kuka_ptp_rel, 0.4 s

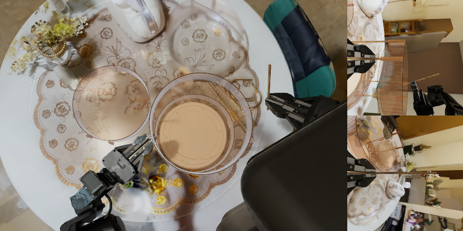R joints 73 -102 16 -151 -22 -27 -61, 187 -153 280, 81 47 -36, 49 -87 -4, 5. L joints 29 22 0 -102 19 -19 -71, 262 120 176, 24 -97 1, -97 -24 0, 5. Camera 172 104 887, 16 -9 -98, -50 -87 0

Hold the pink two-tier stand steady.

R: PTP_REL {A1 0.01, A2 2.15, A3 0.16, A4 1.01, A5 15.75, A6 -3.82, A7 2.50}
R: GRIP(0.0)
L: GRIP(0.0)
